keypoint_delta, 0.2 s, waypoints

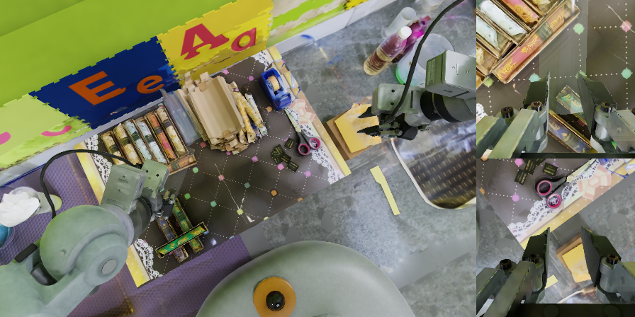R 241 581 165, -34 94 6, 14 -2 99, 28. L -156 668 46, 11 95 30, 94 0 -35, 24. Camera 753, 0 99 16, 100 0 0

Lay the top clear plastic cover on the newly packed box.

R500500500499500496500500505 L486502443511501474533501495
